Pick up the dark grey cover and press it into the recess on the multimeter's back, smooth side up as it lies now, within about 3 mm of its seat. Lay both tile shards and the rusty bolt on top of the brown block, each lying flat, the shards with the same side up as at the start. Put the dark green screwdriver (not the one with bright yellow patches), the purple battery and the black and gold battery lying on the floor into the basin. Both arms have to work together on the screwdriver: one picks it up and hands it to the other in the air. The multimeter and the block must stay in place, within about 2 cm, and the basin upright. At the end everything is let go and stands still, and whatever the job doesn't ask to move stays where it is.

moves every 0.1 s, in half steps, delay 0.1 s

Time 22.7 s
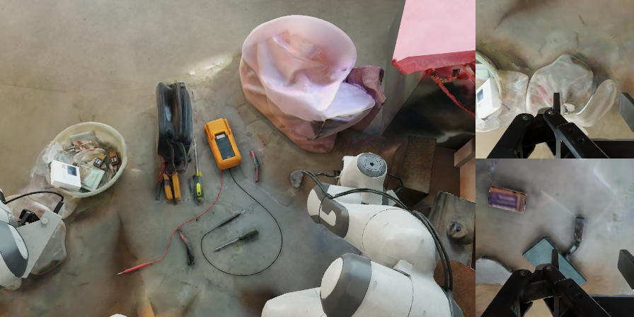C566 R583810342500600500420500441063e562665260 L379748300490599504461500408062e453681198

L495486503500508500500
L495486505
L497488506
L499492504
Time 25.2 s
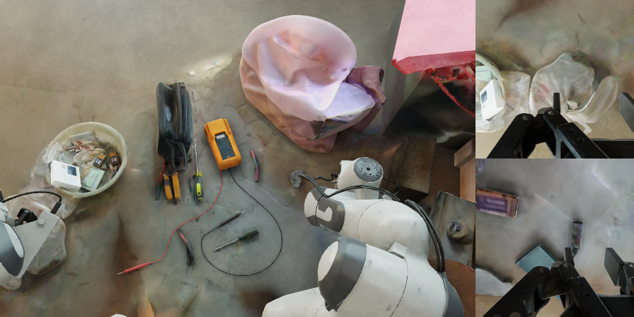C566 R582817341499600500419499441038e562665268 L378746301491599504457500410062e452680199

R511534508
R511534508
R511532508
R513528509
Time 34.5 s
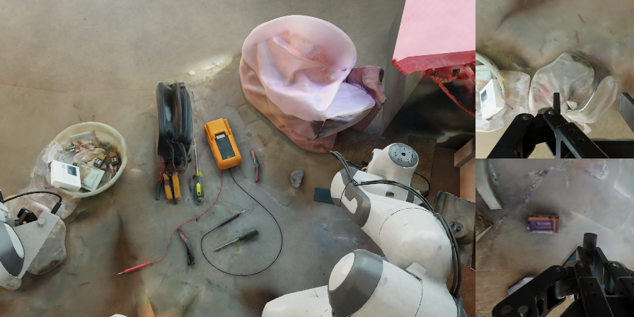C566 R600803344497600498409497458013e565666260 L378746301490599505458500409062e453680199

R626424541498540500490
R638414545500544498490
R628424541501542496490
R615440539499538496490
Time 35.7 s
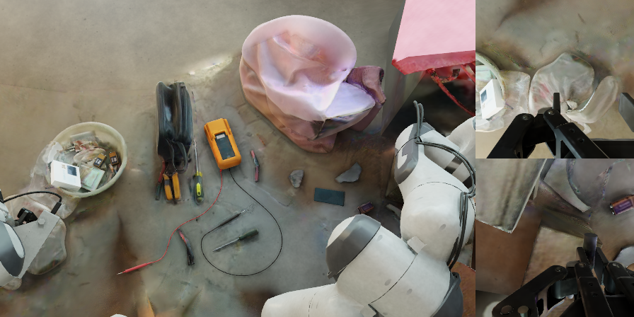C566 R638782353498600502400498503013e564666274 L378746301490599505458500409062e453680199

R544494523496506497490
R541494522496506497490
R537496519
R533496519498504500490
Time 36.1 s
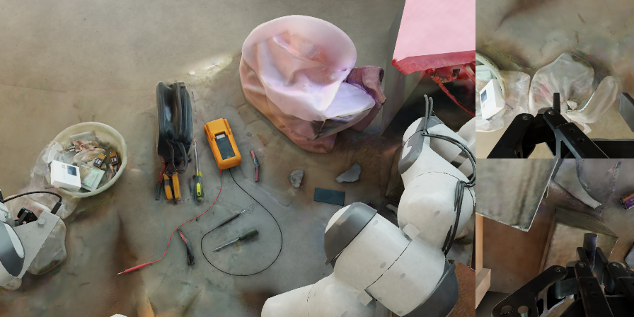C566 R643781354500600501400499508013e564667278 L378746301490599505458500409062e453680199

R531498518
R531498518498502500490
R531498518
R523498519
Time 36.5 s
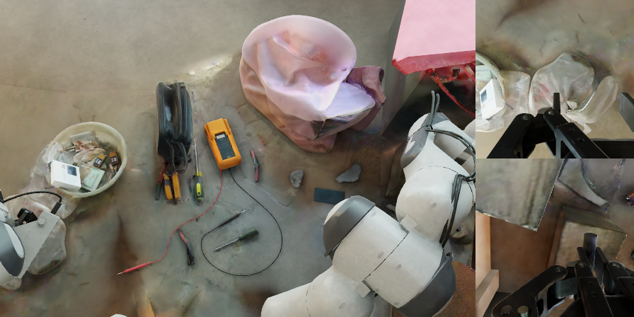C566 R646780355500600501401500511013e564668281 L378746301490599505458500409062e453680199

R517500518
R513502517
R511502516
R509502516
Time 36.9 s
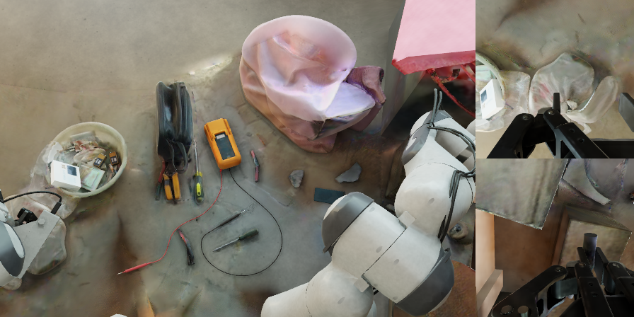C566 R647780355500600500401500511013e564668283 L378746301490599505458500409062e453680199

R508502514
R506504509
R503502507
hold
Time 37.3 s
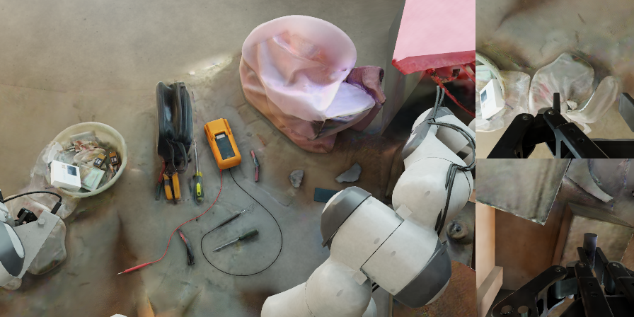C566 R648780357500600500400500509013e564669286 L378746301490599505458500409062e453680199

hold
hold
R496498497
R496498499
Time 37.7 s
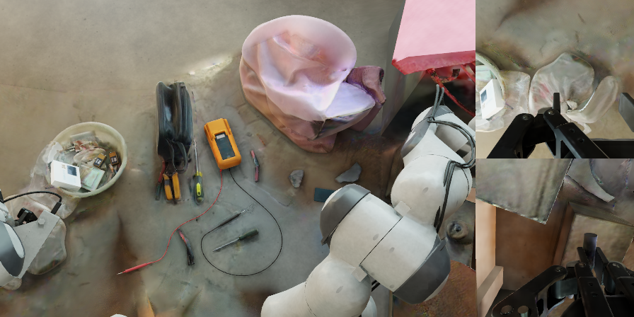C566 R649780357500600499400500509013e564669286 L378746301490599505458500409062e453680199

R496498499
R496498499
R496498499
R496498499
R496498499
R496500499
R496500499
R496502499
R496502497
R496504497
R498502498
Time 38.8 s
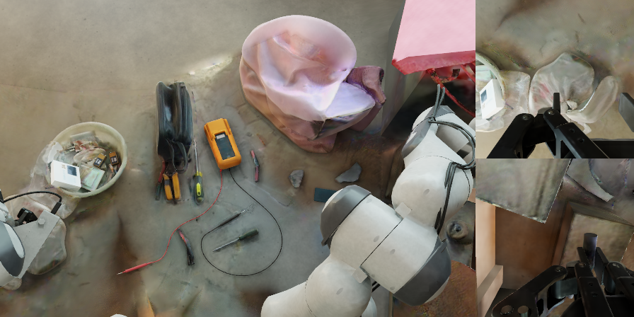C566 R648780357500600500400500509013e564669286 L378746301490599505458500409062e453680199

hold
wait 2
R502520500
R502540500
R504552503500498498490
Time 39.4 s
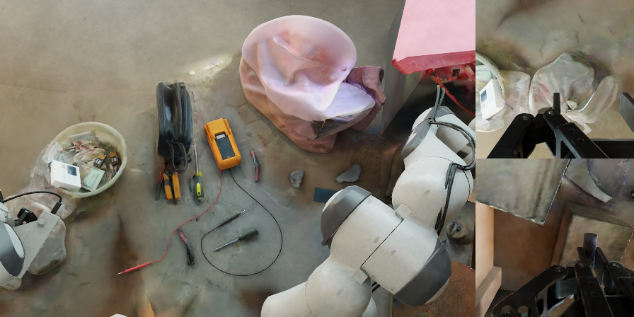C566 R647781357499600500400499510013e564669286 L378746301490599505458500409062e453680199

R507558503
R514548503
R516542503
R517538505
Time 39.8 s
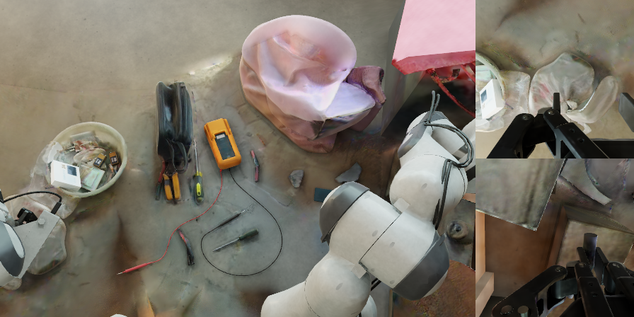C566 R646787356498600500400498509013e564670289 L378746301490599505458500409062e453680199

R517534505
R518528503
R516526503
R516526503
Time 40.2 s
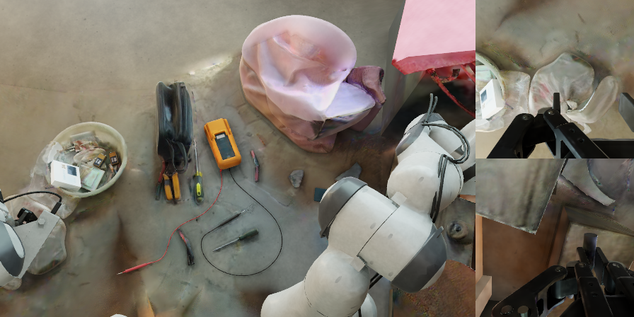C566 R646790357498600500400498509013e564671291 L378746301490599505458500409062e453680199

R515528505
R515530505
R516526503
R516522503
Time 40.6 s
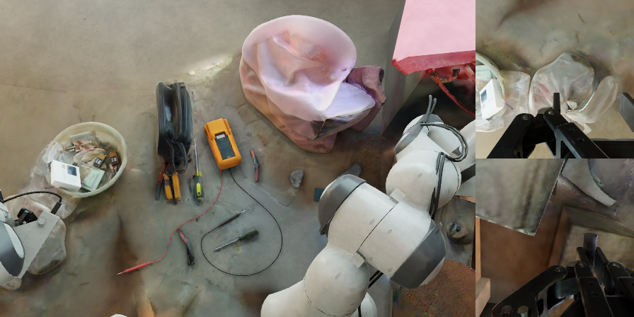C566 R646793357498600500400498509013e564671293 L378746301490599505458500409062e453680199

R516516503
R516512503
R516510503
R516510503
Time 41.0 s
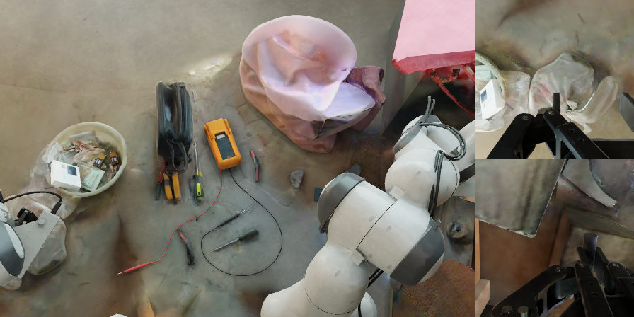C566 R647794357499600500400499509013e564672294 L378746301490599505458500409062e453680199

R514510503
R510508502
R506504503
R503498505
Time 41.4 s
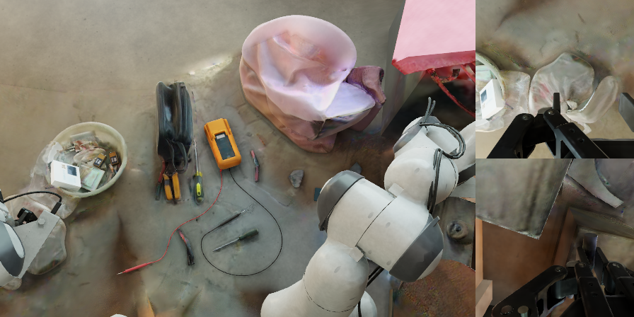C566 R648795357500600500400500509013e564672295 L378746301490599505458500409062e453680199

R503496505
R503494505
R502494502
hold
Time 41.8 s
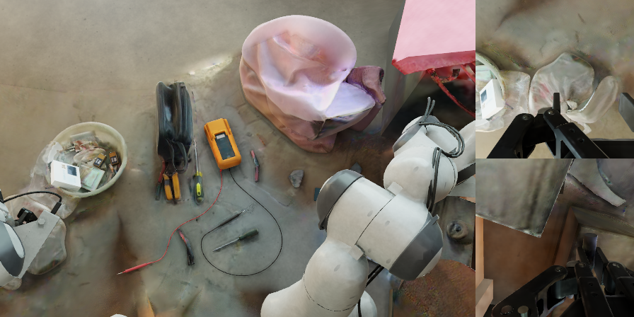C566 R648795357500600500400500508013e564672295 L378746301490599505458500409062e453680199

hold
hold
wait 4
R498498498500500502515
R500498498500500500515
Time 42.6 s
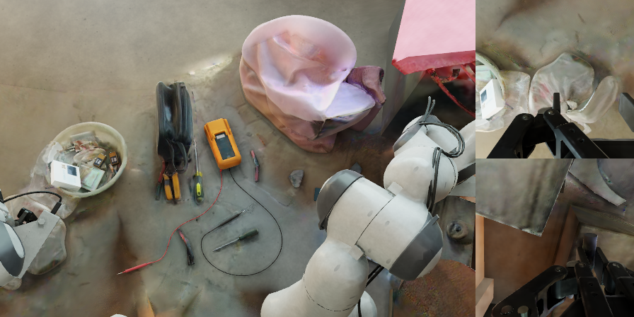C566 R648795357500600500400500509013e564672295 L378746301490599505458500409062e453680199

R500498498500500500515
R500498500500500500507
hold
hold
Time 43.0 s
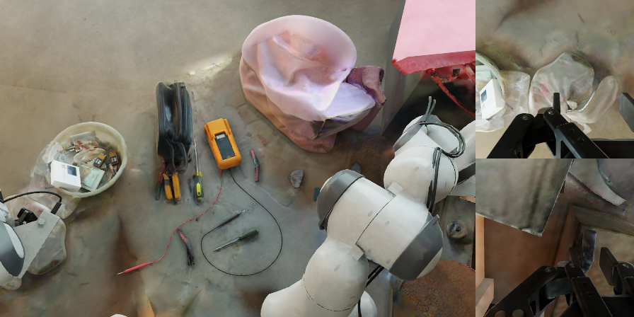C566 R648795357500600500400500509028e564672295 L378746301490599505458500409062e453680199

hold
R494472501500502500540
R489446502500504498540
R461448511503514496540
